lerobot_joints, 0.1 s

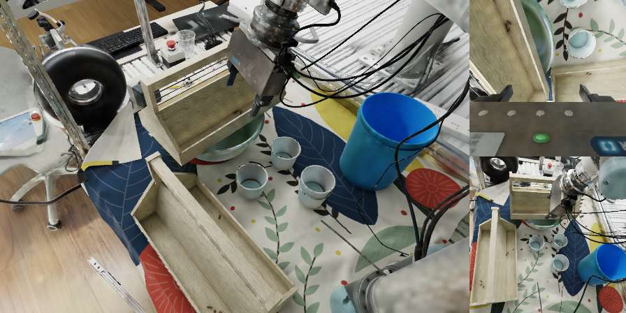R joints -18 -94 89 -87 -71 -277, 510 61 264, 13 30 -94, -98 19 -8, 101. Camera 130 399 705, 47 -40 -79, -63 -77 1
{"j1.pos": -18.4, "j2.pos": -93.5, "j3.pos": 88.9, "j4.pos": -87.2, "j5.pos": -70.8, "j6.pos": -277.1, "grip.pos": 91}

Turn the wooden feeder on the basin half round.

{"j1.pos": -12.7, "j2.pos": -83.5, "j3.pos": 69.2, "j4.pos": -77.3, "j5.pos": -79.5, "j6.pos": -277.1, "grip.pos": 92}
